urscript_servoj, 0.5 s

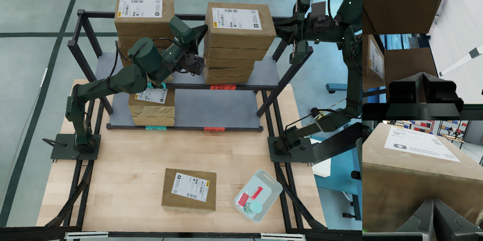R joints -60 80 130 -59 -51 -21, 171 -220 587, 18 98 -11, 96 -15 23, 0. L joints 9 105 122 3 -33 102, 160 -28 588, 64 -71 28, -20 20 96, 0. Camera -331 45 1028, 43 -2 -90, 0 -100 3
servoj([-1.0504, 1.4019, 2.2613, -1.0321, -0.8898, -0.3741]) # right
rq_move(255) # right
servoj([0.1552, 1.8391, 2.1308, 0.0488, -0.5732, 1.7744]) # left
rq_move(255) # left

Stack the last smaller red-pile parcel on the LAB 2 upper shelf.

servoj([-1.1563, 1.4508, 2.2447, -0.9901, -1.0029, -0.4013]) # right
servoj([0.2046, 1.9281, 2.2048, 0.0626, -0.5912, 1.7794]) # left
